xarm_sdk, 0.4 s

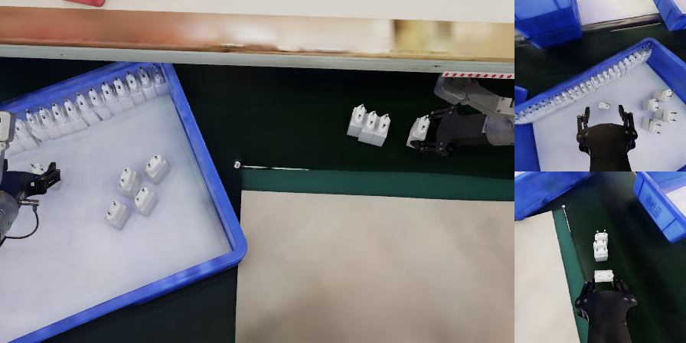R 548 -262 59, 20 64 -74, 95 -31 0, 36. L 435 401 129, 67 6 -74, -1 -100 -9, 70. Camera 120 17 1102, 32 1 -95, 3 -100 0
right.set_servo_cartesian([548.3, -262.4, 58.6, -179.7, -41.9, 71.9])
right.set_gripper_position(434)
left.set_servo_cartesian([435.1, 400.9, 129.4, -172.9, -41.9, -5.6])
left.set_gripper_position(841)

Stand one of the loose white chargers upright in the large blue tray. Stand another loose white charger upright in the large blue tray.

right.set_servo_cartesian([549.0, -260.0, 61.9, -179.8, -42.2, 71.9])
right.set_gripper_position(122)
left.set_servo_cartesian([435.0, 401.0, 129.2, -172.9, -41.9, -5.6])
left.set_gripper_position(850)
